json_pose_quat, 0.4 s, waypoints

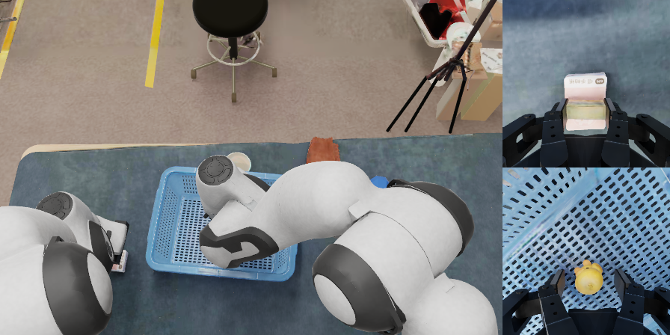R 419 102 27, 0 -1 -100, -70 -72 1, 56. L 334 389 47, 0 -1 -100, -99 12 0, 40. Camera 42 30 1137, 44 1 -90, 0 -100 -1
{"right": {"position": [0.419, 0.102, 0.027], "rotation": [0.004, 0.927, -0.375, 0.000], "gripper": 0.056}, "left": {"position": [0.334, 0.389, 0.047], "rotation": [0.004, 0.664, -0.748, 0.002], "gripper": 0.040}}

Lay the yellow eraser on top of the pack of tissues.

{"right": {"position": [0.419, 0.102, 0.026], "rotation": [0.002, 0.927, -0.375, 0.001], "gripper": 0.003}, "left": {"position": [0.334, 0.389, 0.046], "rotation": [0.003, 0.664, -0.748, 0.002], "gripper": 0.063}}
